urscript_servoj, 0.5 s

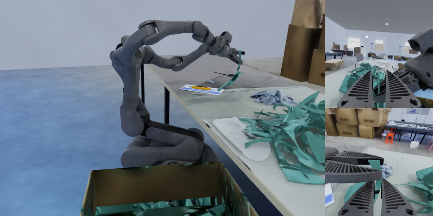R joints 52 -41 -118 -100 128 -33 -15, 417 20 285, 68 48 -55, 61 -79 7, 19. L joints 35 47 23 -96 -70 35 -31, 417 31 340, 50 -86 6, -86 -49 10, 35. Base. Camera 321 -1764 619, -20 92 -34, 98 21 0
servoj([0.9095, -0.7083, -2.0671, -1.7398, 2.2322, -0.5776, -0.2615]) # right
rq_move(215) # right
servoj([0.6060, 0.8160, 0.3942, -1.6815, -1.2249, 0.6045, -0.5411]) # left
rq_move(180) # left
set_base([0.000, 0.000, 0.0000])

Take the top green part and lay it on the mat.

rq_move(226) # right
servoj([0.6043, 0.8135, 0.3944, -1.6807, -1.2241, 0.6125, -0.5400]) # left
rq_move(185) # left
set_base([0.000, 0.000, 0.0002])
